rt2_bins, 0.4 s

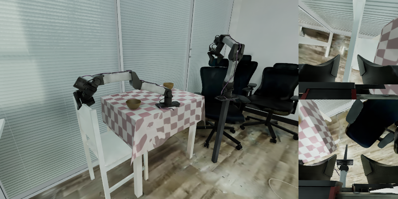R 272 -353 309, 47 0 -88, 1 -100 1, 87. L 40 944 57, 59 49 -64, 55 -82 -13, 61. Camera -967 801 434, 89 -31 -33, -32 -95 1

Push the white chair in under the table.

0 128 128 128 128 128 128 0 128 128 128 128 128 128 79
